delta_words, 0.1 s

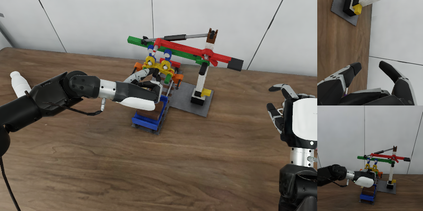R 293 571 323, -17 61 77, 1 -78 62, 31, tips -9 129 179, -6 181 173, -12 129 110, -34 125 105, -51 127 109. L -13 602 425, 38 5 92, 64 70 -30, 13, tips 51 140 168, 46 173 161, 41 132 105, 62 128 97, 78 128 96. Camera 759, -1 88 47, 100 1 0

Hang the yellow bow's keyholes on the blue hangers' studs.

R right 0 tipaway 0 open 4t500501500i500500500 L down 5 tipaway 0 close 13t500500500
